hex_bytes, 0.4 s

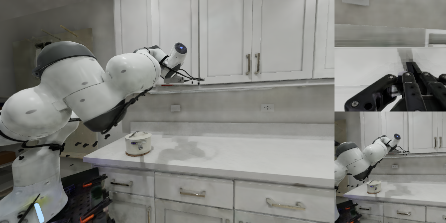R 1 -210 854, -21 21 96, -98 0 -21, 0. Camera 350, 0 5 100, 100 2 0

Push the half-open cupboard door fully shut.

7C87499197787E17DCFF7
